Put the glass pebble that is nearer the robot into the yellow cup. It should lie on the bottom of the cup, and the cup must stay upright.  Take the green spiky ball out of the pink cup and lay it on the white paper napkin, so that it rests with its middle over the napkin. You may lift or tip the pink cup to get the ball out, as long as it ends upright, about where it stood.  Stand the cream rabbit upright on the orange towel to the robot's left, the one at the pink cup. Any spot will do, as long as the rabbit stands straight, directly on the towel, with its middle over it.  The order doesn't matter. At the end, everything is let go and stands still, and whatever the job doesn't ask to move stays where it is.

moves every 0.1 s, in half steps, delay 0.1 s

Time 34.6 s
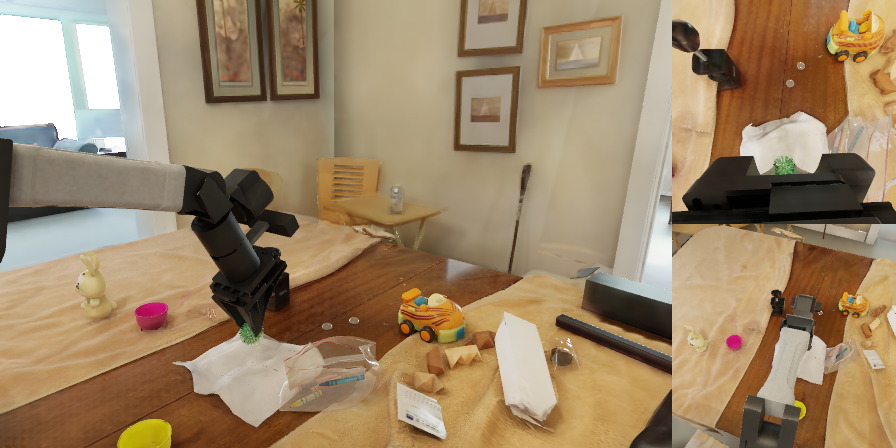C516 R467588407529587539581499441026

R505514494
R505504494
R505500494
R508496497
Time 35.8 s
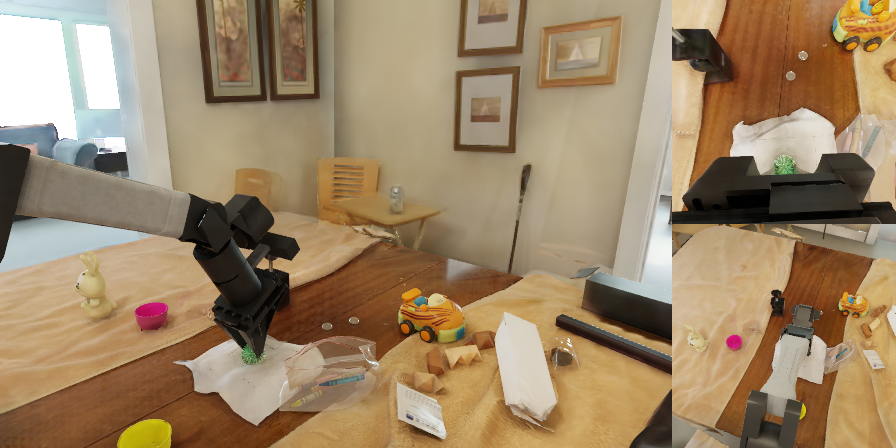C516 R468595407530587540581499441026

R505496494
R505494494
R505494494
R504494495
R502494496
R500494497
R500492497
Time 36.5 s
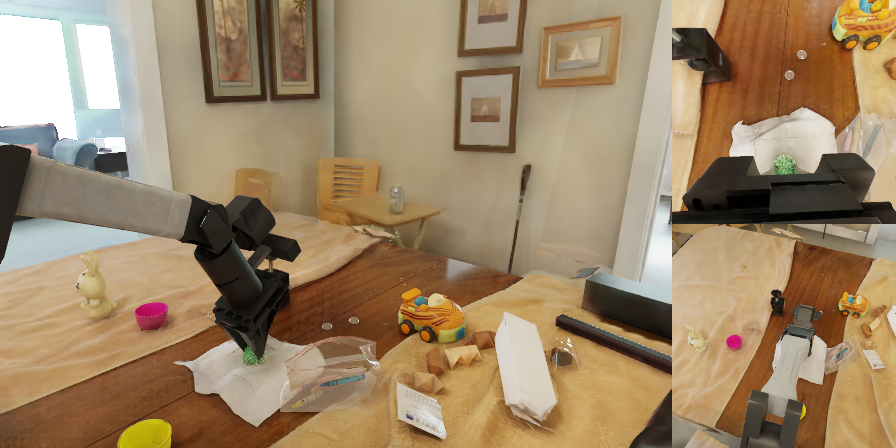C516 R468595407530587540581499441026

R502492499
R500492500
R500492500
R500492500
R500494500
R500496500
hold
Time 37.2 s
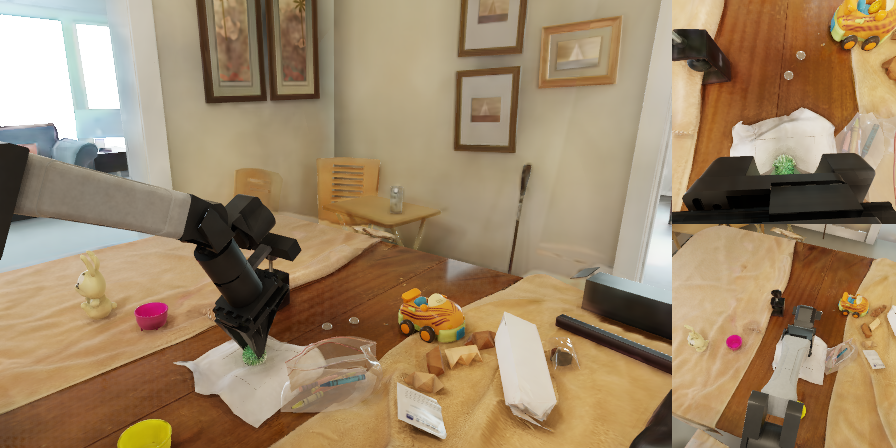C516 R468595407530587540581499441026

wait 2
R500498500500500500522
R500498500500500500522
R498498501500500500513
hold
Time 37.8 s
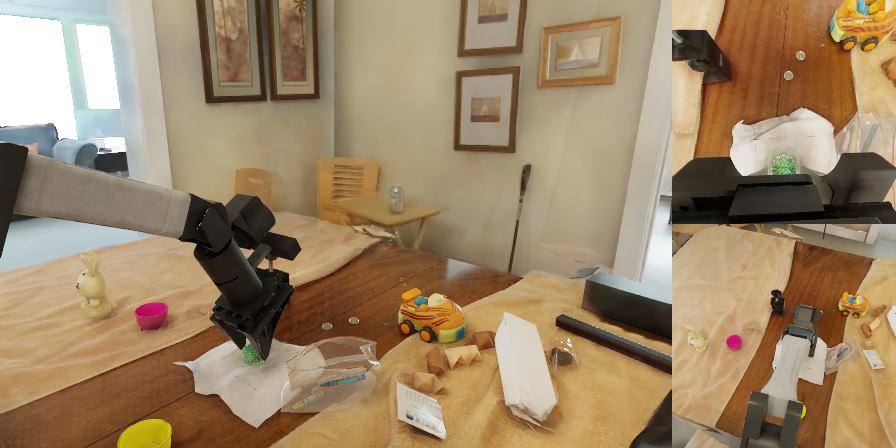C516 R468594407530587540581499441048

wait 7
R502482503503500498500
R502468503505500497500
R506440508511500492500
R509418513516500489500
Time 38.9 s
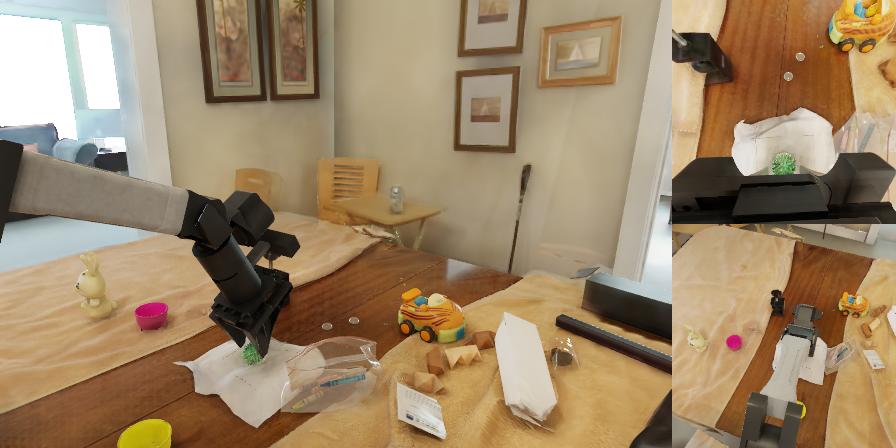C516 R468591406531586541581499441048

R522428524521500485500
R534446538523500484500
R552486557525502480500
R564514567525502480500
